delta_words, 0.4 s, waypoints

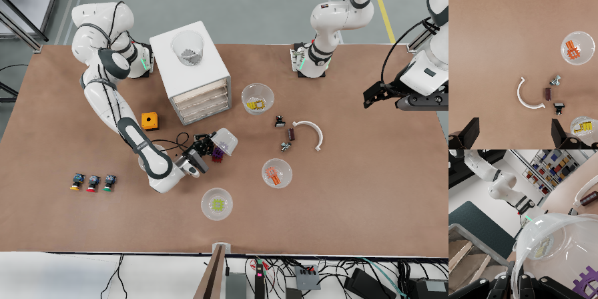R -65 903 369, 69 5 72, 47 72 -50, 8. L 458 565 319, 3 100 0, -100 3 2, 89. Camera 1050, -2 95 31, 100 2 0

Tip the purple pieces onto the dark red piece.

R left 9 down 5 near 14 tipaway 5 cw 1 tipright 3 close 1
